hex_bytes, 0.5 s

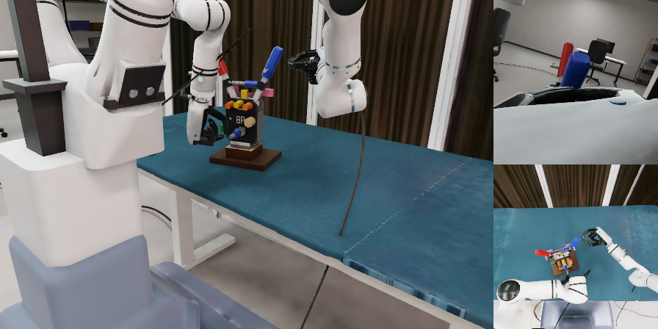R 105 92 995, -87 -14 48, 50 -27 82, 0, tips -6 103 108, -25 105 143, -24 69 86, -40 74 73, -55 78 62. L -57 274 953, 69 53 50, -65 75 9, 4, tips -14 99 111, 3 109 146, 10 72 83, 28 75 80, 45 79 71. Camera 377, 0 35 94, 100 0 0

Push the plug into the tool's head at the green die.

800800800800800800FFF80080080080080080080080080080080080080080080087282B80C86E6D8760FFF7FD8077E87FF7E77F4800800800800800800800800800
